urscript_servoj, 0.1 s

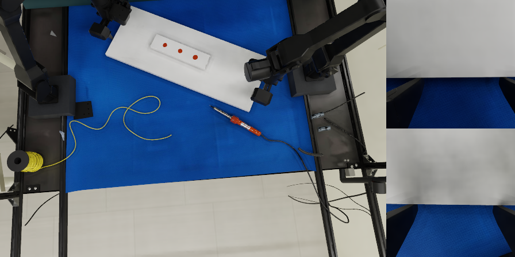R joints 8 79 27 -37 2 36, -18 -291 20, 4 3 -100, 88 -47 2, 86. L joints 50 116 71 -46 4 78, 259 231 20, -5 -4 -100, -88 47 3, 86. Camera -313 -16 846, 19 -1 -98, -9 -100 0
servoj([0.1384, 1.3842, 0.4766, -0.6435, 0.0425, 0.6323]) # right
rq_move(0) # right
servoj([0.8747, 2.0257, 1.2353, -0.7942, 0.0625, 1.3589]) # left
rq_move(0) # left

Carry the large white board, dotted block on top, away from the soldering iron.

servoj([0.1298, 1.3676, 0.5006, -0.6420, 0.0634, 0.6312]) # right
servoj([0.8612, 2.0169, 1.2426, -0.7939, 0.0945, 1.3646]) # left
